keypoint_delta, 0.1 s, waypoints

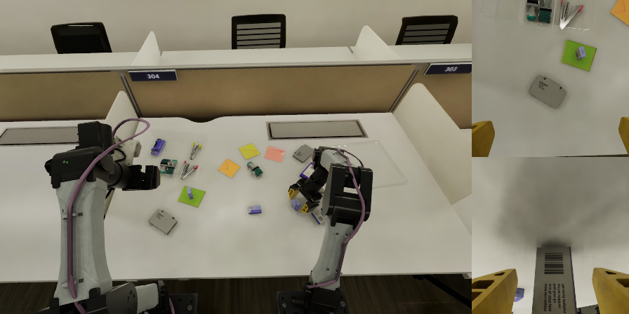R 229 825 423, -40 89 -23, 52 0 -86, 57. L -286 544 354, 2 89 45, 100 -3 2, 90. Camera 858, -1 78 62, 100 2 0

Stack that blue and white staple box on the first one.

R498481496493496501497495493 L500500500505501500496500500
